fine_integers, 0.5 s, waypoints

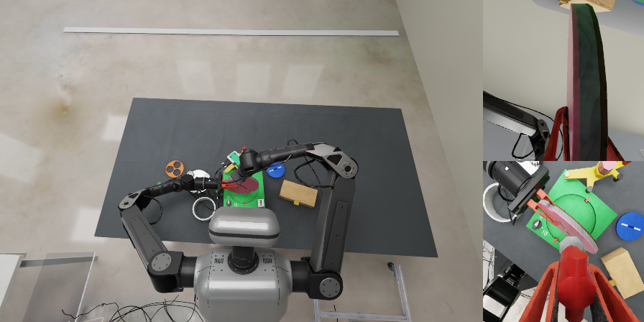R 354 8 360, 16 10 -98, 66 -75 3, 22. L 365 49 182, -1 -100 -1, 97 0 -25, 12. Camera 78 5 1225, 37 1 -93, 3 -100 0
35395,818,36036,-28902,-10940,-2880,2199,36504,4948,18219,10904,13919,-13909,1169

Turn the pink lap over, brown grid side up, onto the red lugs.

35399,812,36036,-28901,-10940,-2880,54,36468,4801,18277,14865,6020,-6166,0
